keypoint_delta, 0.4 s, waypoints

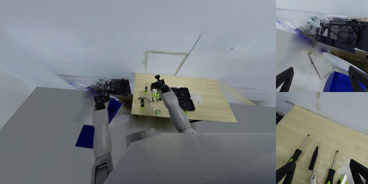R 204 713 498, -13 62 78, 95 -16 28, 89. L -361 725 337, -31 63 71, 95 16 27, 89. Base. Head -15 62. Camera 911, 0 88 47, 100 0 0

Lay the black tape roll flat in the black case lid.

R500500500500500500500500500 L500500500496499499504501501 B519505508
